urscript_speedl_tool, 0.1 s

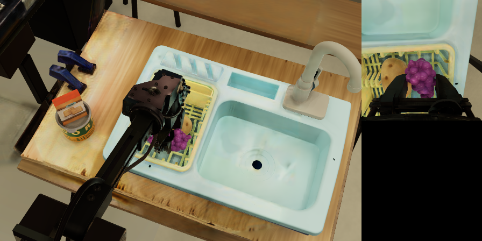R -20 718 348, -1 100 -2, -38 -2 -92, 40. Camera 798, 0 89 47, 100 0 0

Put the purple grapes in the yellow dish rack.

speedl(in_tool([-0.002, 0.007, 0.038, 0.00, 0.00, 0.00]), a=5)
rq_move(255)
